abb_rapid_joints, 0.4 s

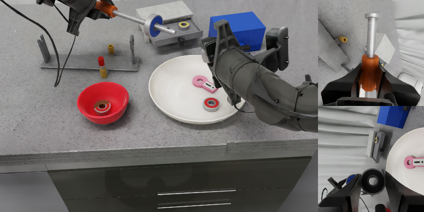R joints 32 69 -29 39 -26 48, 337 -147 135, 93 27 -26, -20 -25 -95, 42. L joints -18 111 -107 -21 47 -62, 501 68 148, 56 -43 -71, 56 -43 71, 24. Camera -133 -34 480, 69 -1 -72, -4 -100 -2
T_ROB_R: MoveAbsJ [32.5,69.1,-28.8,38.8,-25.9,48.2], vmax, fine, tool0;
T_ROB_R: g_MoveTo 41.6;
T_ROB_L: MoveAbsJ [-18.4,111.3,-106.6,-20.6,46.8,-62.2], vmax, fine, tool0;
T_ROB_L: g_MoveTo 23.9;

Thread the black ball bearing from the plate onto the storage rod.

T_ROB_R: MoveAbsJ [43.2,76.1,-34.5,53.6,-40.8,49.7], vmax, fine, tool0;
T_ROB_R: g_MoveTo 0.0;
T_ROB_L: g_MoveTo 0.0;
